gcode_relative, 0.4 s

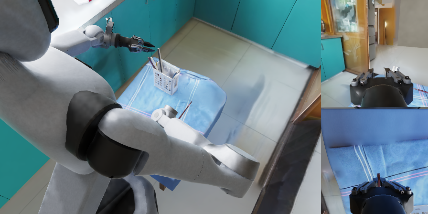R 363 -114 68, 33 11 -94, -1 99 11, 7. L 611 159 290, 47 -86 -20, -87 -48 3, 30. Camera -116 -389 1136, 45 31 -84, 57 -82 0

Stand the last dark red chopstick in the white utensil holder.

T1 G91 G1 X18.1 Y14.2 Z56.5 A11.3 B1.3 C-7.0 S0.0
T2 G91 G1 X-12.6 Y24.9 Z9.9 A2.0 B1.7 C3.6 S30.1
